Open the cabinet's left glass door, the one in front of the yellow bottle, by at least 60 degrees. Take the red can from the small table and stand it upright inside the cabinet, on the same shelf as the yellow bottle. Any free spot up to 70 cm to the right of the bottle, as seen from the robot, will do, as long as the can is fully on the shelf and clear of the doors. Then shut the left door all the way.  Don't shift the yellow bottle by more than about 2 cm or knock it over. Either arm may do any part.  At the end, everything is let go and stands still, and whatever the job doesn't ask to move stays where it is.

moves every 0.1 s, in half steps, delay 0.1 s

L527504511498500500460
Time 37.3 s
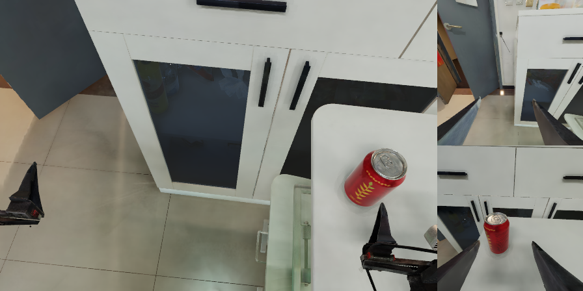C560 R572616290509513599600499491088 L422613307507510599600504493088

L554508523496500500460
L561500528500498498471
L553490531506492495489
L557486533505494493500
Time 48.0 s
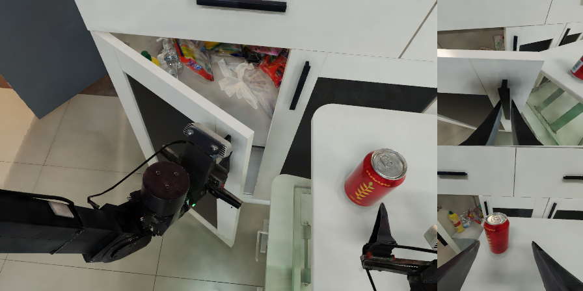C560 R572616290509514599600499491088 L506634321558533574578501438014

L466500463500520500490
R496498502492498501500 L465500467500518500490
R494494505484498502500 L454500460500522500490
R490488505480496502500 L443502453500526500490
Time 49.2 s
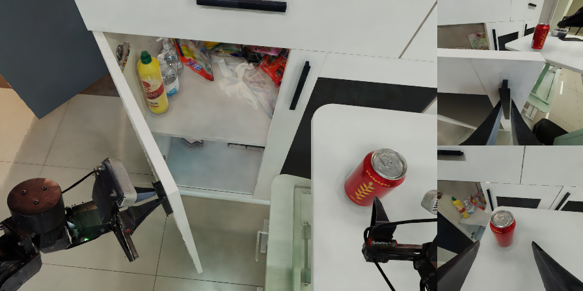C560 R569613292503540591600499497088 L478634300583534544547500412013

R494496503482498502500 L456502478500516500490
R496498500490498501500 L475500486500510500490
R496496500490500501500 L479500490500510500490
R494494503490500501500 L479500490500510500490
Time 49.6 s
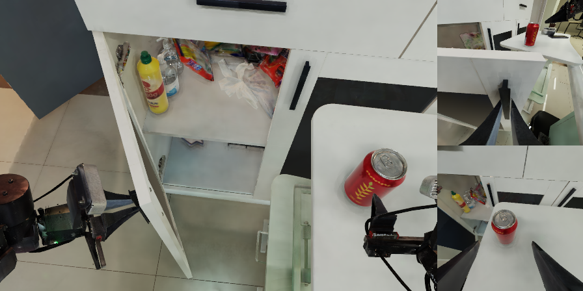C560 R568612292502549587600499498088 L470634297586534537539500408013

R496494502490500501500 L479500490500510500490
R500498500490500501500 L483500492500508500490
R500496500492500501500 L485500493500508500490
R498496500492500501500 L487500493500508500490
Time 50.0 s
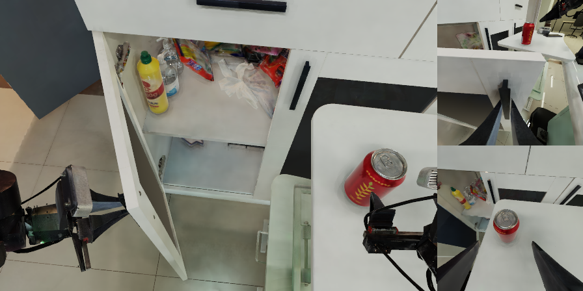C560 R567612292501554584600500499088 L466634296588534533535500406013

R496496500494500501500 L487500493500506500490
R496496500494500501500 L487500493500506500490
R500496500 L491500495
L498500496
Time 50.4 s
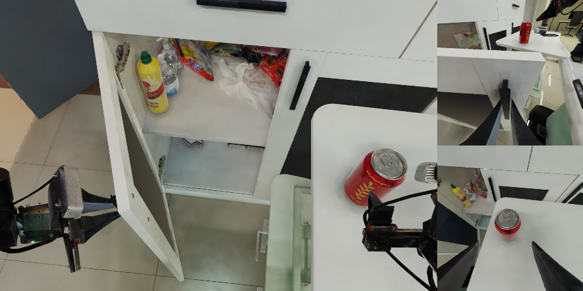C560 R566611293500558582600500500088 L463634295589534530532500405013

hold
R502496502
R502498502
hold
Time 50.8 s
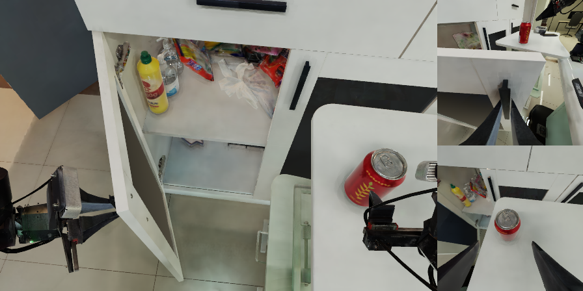C560 R566611293501558581600500499088 L463634295589534530532500405013

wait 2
R502518524
R502532544 L500500498
R501534548
R499514530
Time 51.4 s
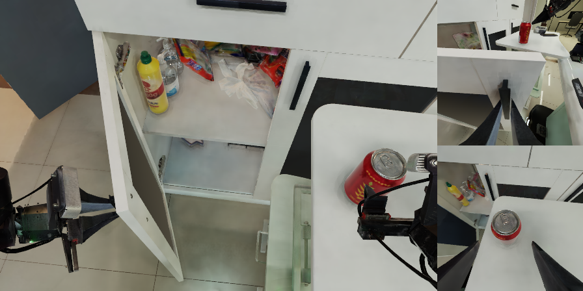C560 R567616297501560580600500498088 L463634295589534530532500405013

R498510526
R498514526
R498518524
R500512522
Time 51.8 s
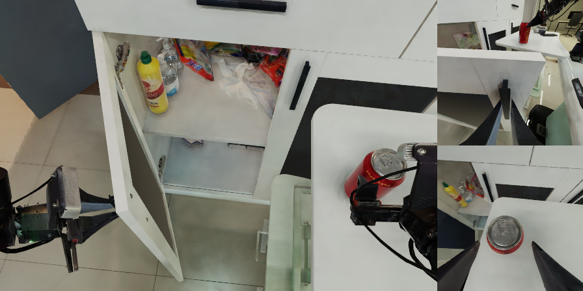C560 R567619302501559581600500498088 L463634295589534530531500405013

R500510518
R497510514
R497510512
R497510512
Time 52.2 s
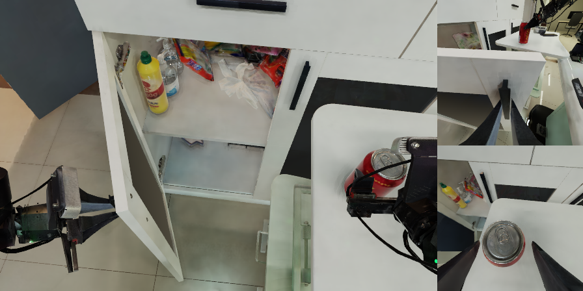C560 R567621306502559581600500498088 L463634295589534530531500405013

R497510512
R497506508
R496504504500498500462
R498502502500498500462
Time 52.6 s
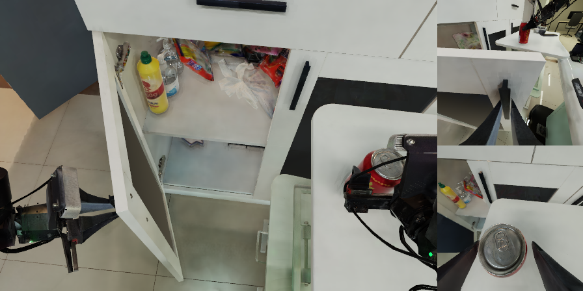C560 R567622308502559581600500498081 L463634295589534530531500405013

R498500500500498500475
R498500500500498500484
R498500500500498500484
R498500500500498500484
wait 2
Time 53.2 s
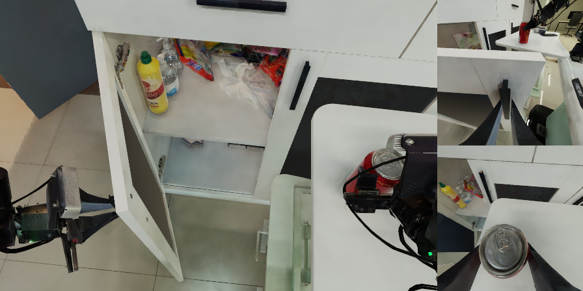C560 R567622308501559581600500499066 L463634295589534530531500405013

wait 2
R483476510
R468452521500496500490 L500500500
R464440526504494502490
R460448540508496501490
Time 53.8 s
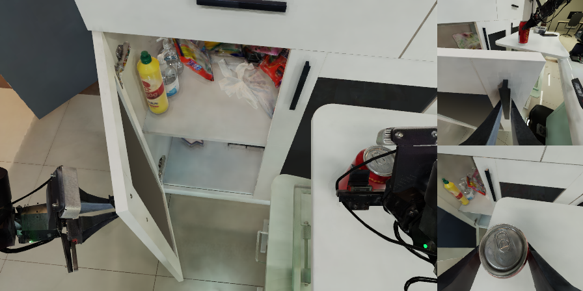C560 R563620309498562578600500503066 L463634295589534529531500405013

R450470547508494499490
R440480550508492499490
R460474540510496501490
R460468544514498503490
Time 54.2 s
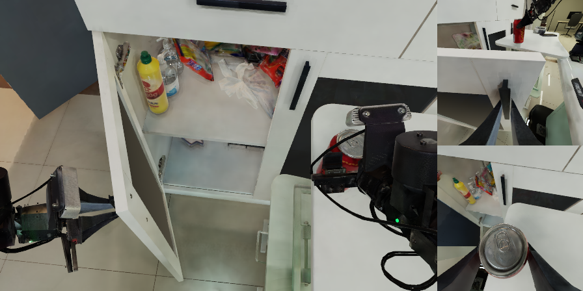C560 R552619314493564576600500510066 L463634295589534529531500405013

R453470551512496501490
R437472556512492503490
R456470544512496503490
R460476546514496503490
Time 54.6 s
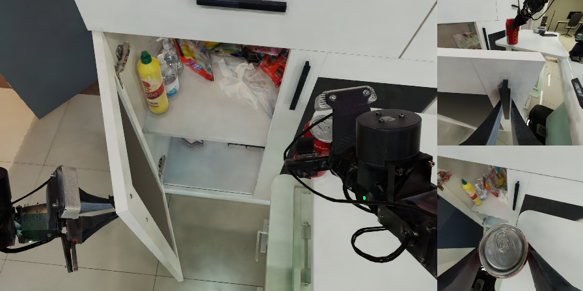C560 R543619321488564576599500516066 L463634295589534529531500405013

R453484553512496501490
R439486558512494503490
R456478544513496505490
R464486546515498505490
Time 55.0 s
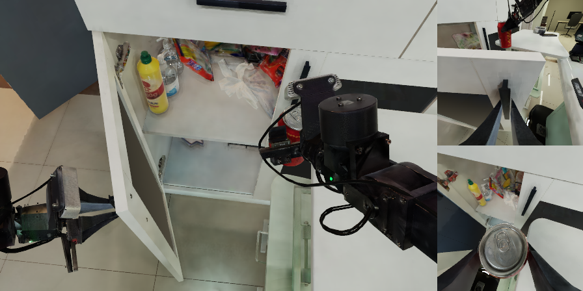C560 R533621328484564575598499521066 L463634295589534529531500405013

R459500552512498503490
R447510555512496503490
R462496542512498503490
R470498543515502505490
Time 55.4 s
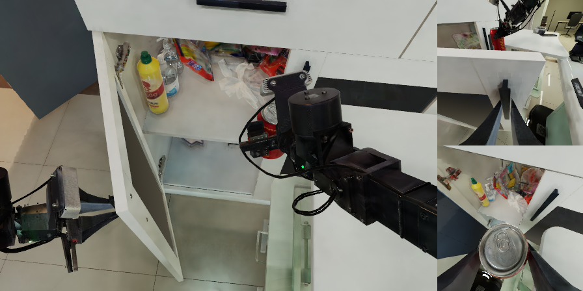C560 R526628334481565574597499525066 L463634295589534529531500405013

R471510549515504505490
R463524552513502505490
R474508539513502505490
R476506540513504505490
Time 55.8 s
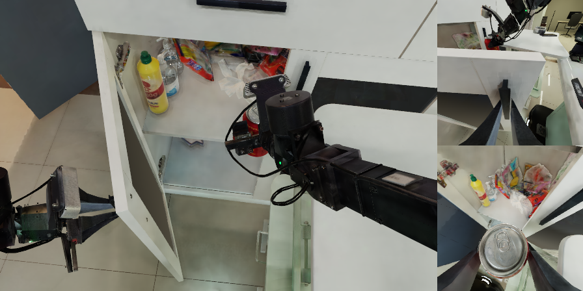C560 R520637339480565574596499526066 L463634295589534529531500405013

R475514549515504505490
R471530549513504505490
R479516536512504503490
R480510538513504505490
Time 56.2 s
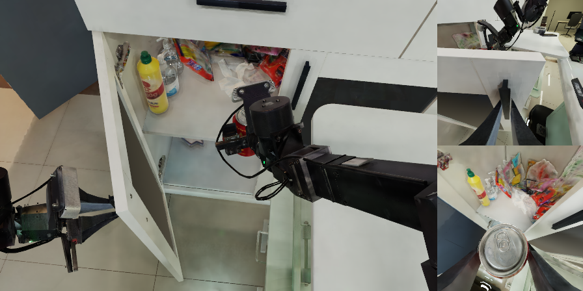C560 R516647344480565574596499527066 L463634295589534529531500405013

R474516547515504505490
R471528549515504505490
R479516536512504503490
R480512538513504505490
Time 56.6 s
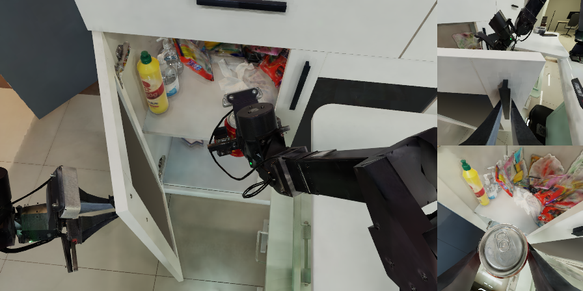C560 R512657349480564574596499527066 L463634295589534529531500405013

R475516549515504505490
R471528549513504505490
R477514534510504503490
R482512540511504505490
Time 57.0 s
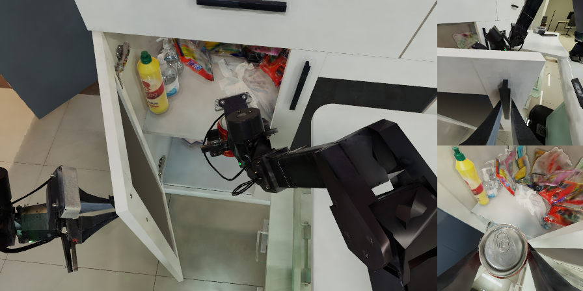C560 R508667354480564574596499527066 L463634295589534529531500405013

R479516556513506505490
R480528560513506505490
R488514543510504503490
R495506551510504503490
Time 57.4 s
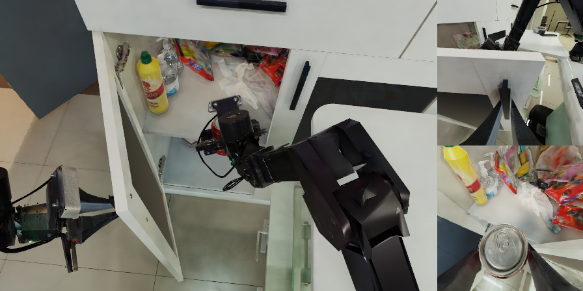C560 R504677360480564575596499527066 L463634295589534529531500405013

R497504571513504505490
R497512577510504503490
R499508552508502501490
R501504552506500501490
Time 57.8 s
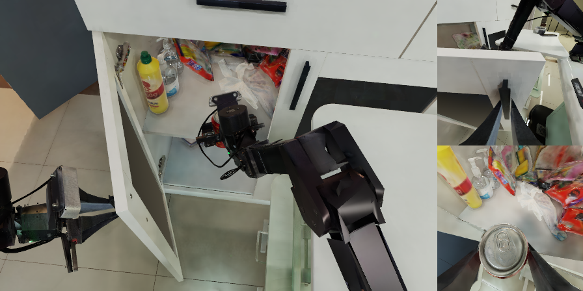C560 R504684370481562576597499525066 L463634295589534529531500405013

R503500570508500503490
R508500582510502503490
R510494561508502501490
R515498547506502501490
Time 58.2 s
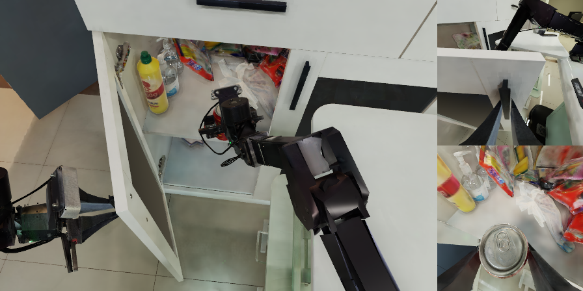C560 R506690380481562576597500525066 L463634295589534529531500405013

R506498544508500501490
R506496544508500503490
R510492539508500501490
R507484535508500501490
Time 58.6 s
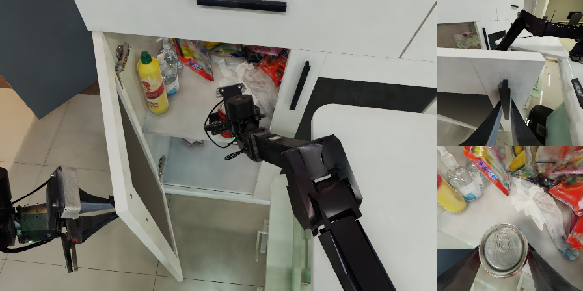C560 R508696386481563576597500525066 L463634295589534529531500405013

R503480532508500501490
R502484526508500501490
R500488518506500501490
R499494512506502501490
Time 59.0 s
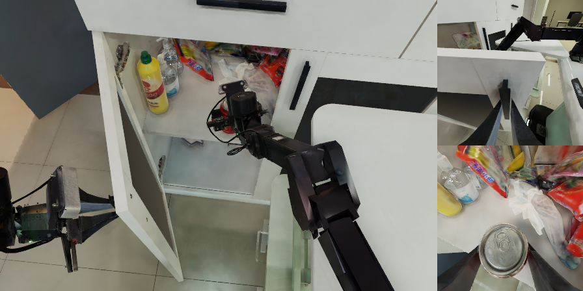C560 R510696390480561577597500525066 L463634295589534529531500405013

R499500508
R501504506
R502502504
hold
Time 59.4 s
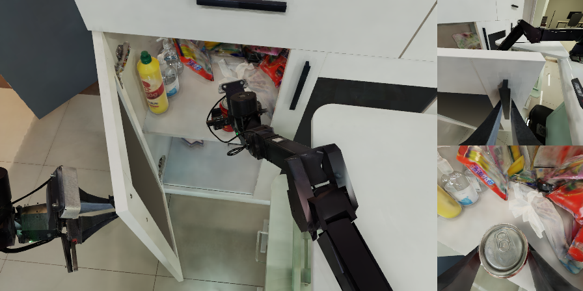C560 R509696391479559578597500525066 L463634295589534529531500405013

hold
hold
R502502502500502500522
R502502502500502500522
R502502500500502500517
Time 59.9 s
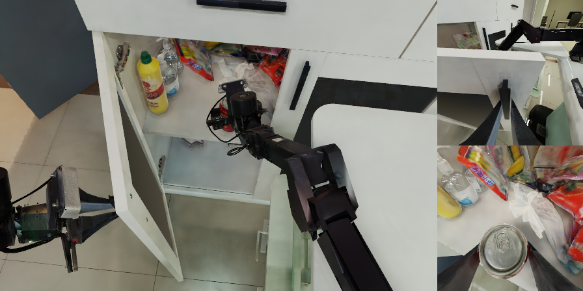C560 R509696391480559578597500525077 L463634295589534529531500405013

R502506498
R500504498
R500506498
R500506498
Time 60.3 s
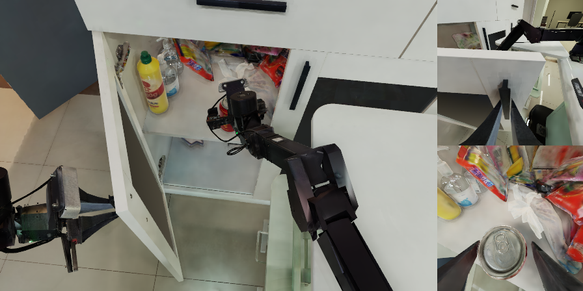C560 R509696391480558579597500525086 L463634295589534529531500405013

R497462492
R495418486
R468376481
R442350479510498503500
R448392457508498503500
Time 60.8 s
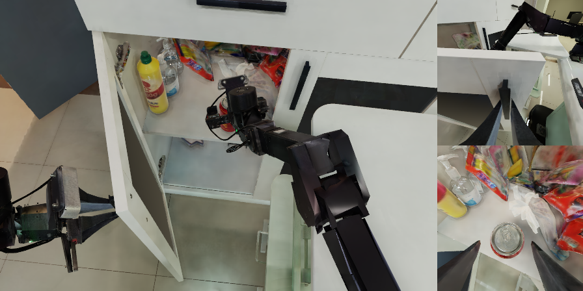C560 R508685386481561577597499524086 L463634295589534529531500405013

R468434439
R488450439
R495450464
R493430452506502503500
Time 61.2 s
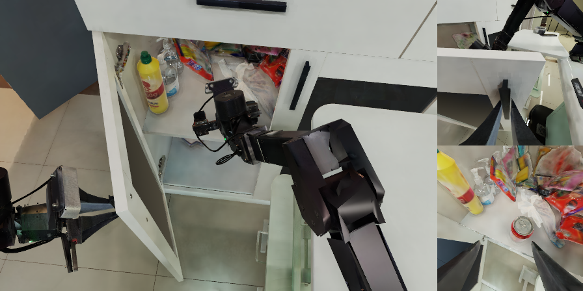C560 R502676374481561576597499525086 L463634295589534529531500405013

R493418422506500501500
R504400413508500503500
R514388420511500505500
R536386434508504503500
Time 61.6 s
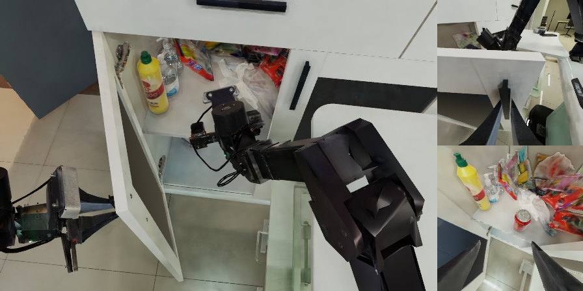C560 R502664358480561577597499526086 L463634295589534529531500405013

R549386441508504503500
R555392441506502503500
R558400438504502502500
R566410435504502502500
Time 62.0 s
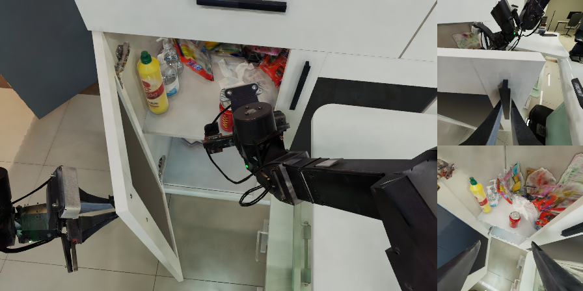C560 R512644346481557580597499523086 L463634295589534529531500405013

R570418433504502502500
R567438443502504500500
R558454452502504500500
R554464455
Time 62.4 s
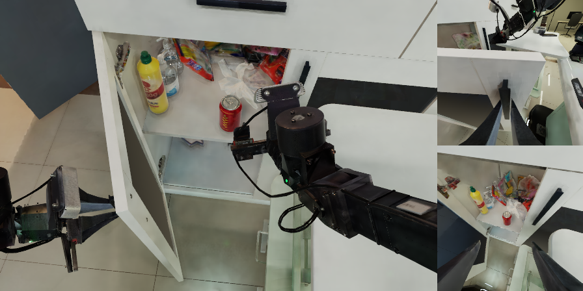C560 R525630335484555582598500519086 L463634295589534529531500405013

R537474468502500500500
R539478468502502500500
R551480461502504500500
R562474460502506500500
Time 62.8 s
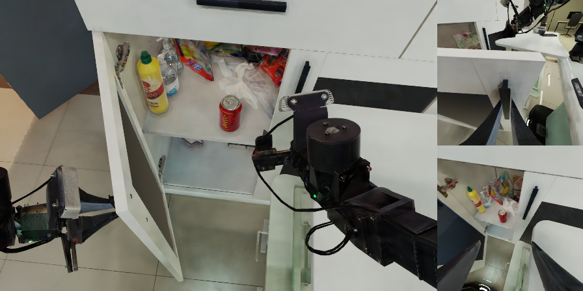C560 R534626328486554583599500516086 L463634295589534529531500405013

R542482472
R541488470500502500500
R553488463500502500500
R561486462502504500500
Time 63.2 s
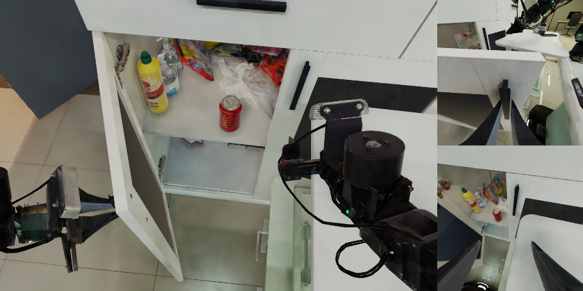C560 R544623323490553584599500512086 L463634295589534529531500405013

R544490472
R532494475500500500500
R528492477500500500500
R526492479502502498500
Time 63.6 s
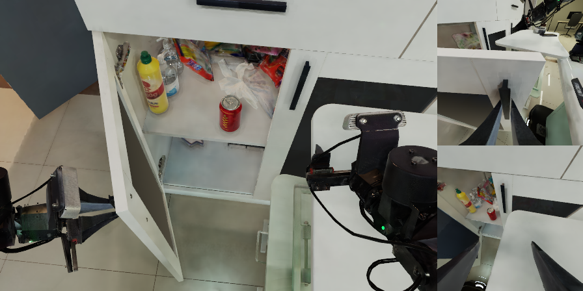C560 R554621318493552585600500508086 L463634295589534529531500405013

R520494482
R517496486
R513496489
R509496489500498500500
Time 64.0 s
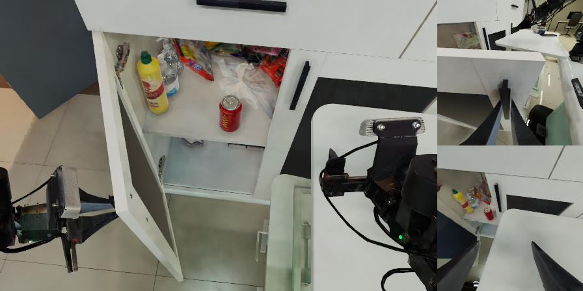C560 R558621315495552585600500506086 L463634295589534529531500405013

R509496487
R511496489500500500500
R509496489
R503498492
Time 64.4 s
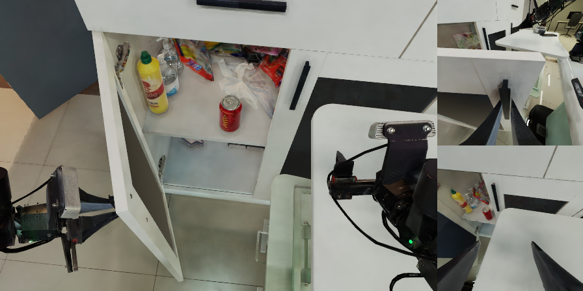C560 R561620314496552585600500505086 L463634295589534529531500405013

R499498494
R496498496
R496498496
R496498496
R498498496
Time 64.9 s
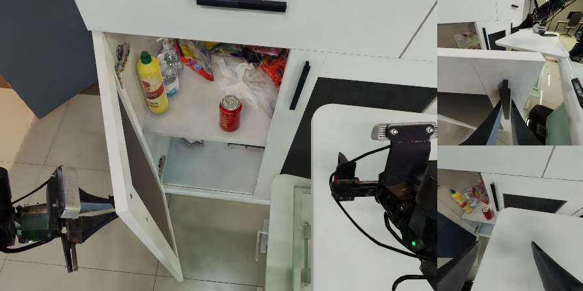C560 R561620313496552585600500505086 L463634295589534529531500405013

hold
hold
hold
hold
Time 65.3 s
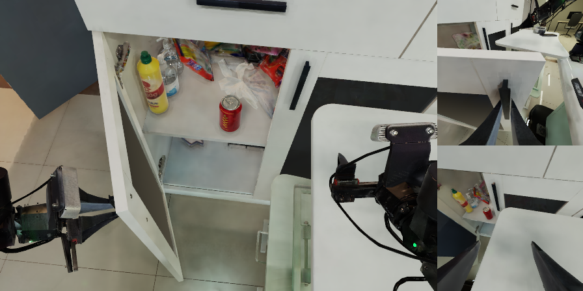C560 R561620313495552585600500506086 L463634295589534529531500405013

hold
L529500507500490500514
L558498517500480500500
L546492516498482496496
L551468529505484487492
